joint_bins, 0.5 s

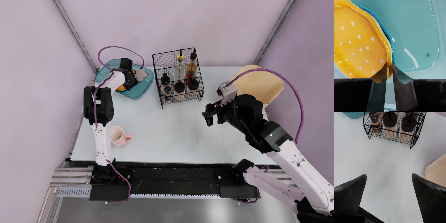R joints 34 46 55 -35 6 2, 231 -160 273, 79 43 -43, 48 -88 0, 85. L joints -6 130 104 -34 -1 50, 535 275 58, 51 -5 -86, -72 -57 -40, 8. Camera -124 8 849, 51 3 -86, 1 -100 -3

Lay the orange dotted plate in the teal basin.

126 128 128 128 127 127 255 128 128 127 128 128 128 0
